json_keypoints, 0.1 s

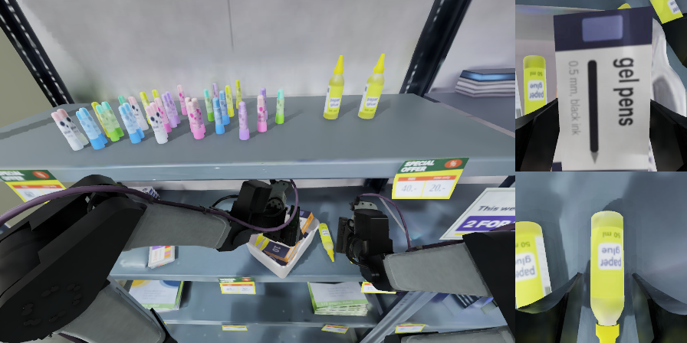R 311 -234 23, 83 -15 -53, -17 -99 1, 44. L 297 -44 85, 55 -66 -51, -61 -74 29, 74. Camera -84 10 557, 82 7 -57, 6 -100 -3
{"right": {"points": [211.1, -216.4, 86.7, 316.5, -202.4, 22.7, 305.8, -265.3, 23.0]}, "left": {"points": [230.8, 35.1, 146.2, 268.7, -78.7, 99.0, 326.1, -9.5, 71.8]}}

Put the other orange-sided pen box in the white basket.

{"right": {"points": [210.8, -216.3, 86.5, 316.4, -202.4, 22.7, 305.7, -265.4, 23.1]}, "left": {"points": [225.9, 37.5, 126.8, 262.4, -73.0, 72.9, 316.5, -5.4, 46.8]}}
